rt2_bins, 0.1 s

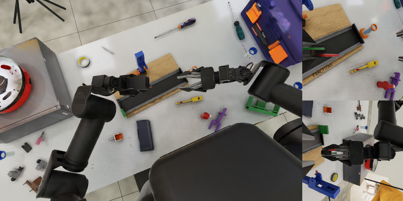R 298 -132 248, 30 90 -31, 95 -25 17, 34. L 356 7 172, -5 -60 -80, -92 34 -20, 13. Camera 158 49 893, 18 -7 -98, -36 -93 0

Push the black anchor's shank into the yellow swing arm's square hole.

0 128 128 128 128 128 128 175 122 115 132 116 134 131 255
